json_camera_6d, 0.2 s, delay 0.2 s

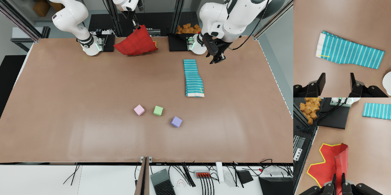R -59 -506 804, 37 13 92, 27 93 -24, 12. L 400 -242 713, 5 31 95, -27 -91 31, 51. Camera 937, -2 -33 -94
{"right": {"position": [-0.059, -0.506, 0.804], "rotation": [0.887, -0.341, -0.311, 0.275, 0.932, -0.239], "gripper": 0.012}, "left": {"position": [0.400, -0.242, 0.713], "rotation": [-0.962, 0.270, -0.032, -0.267, -0.912, 0.311], "gripper": 0.051}}

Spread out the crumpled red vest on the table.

{"right": {"position": [0.029, -0.369, 0.832], "rotation": [0.910, -0.286, -0.301, 0.251, 0.956, -0.148], "gripper": 0.000}, "left": {"position": [0.385, -0.265, 0.739], "rotation": [-0.994, 0.108, -0.015, -0.107, -0.937, 0.332], "gripper": 0.046}}
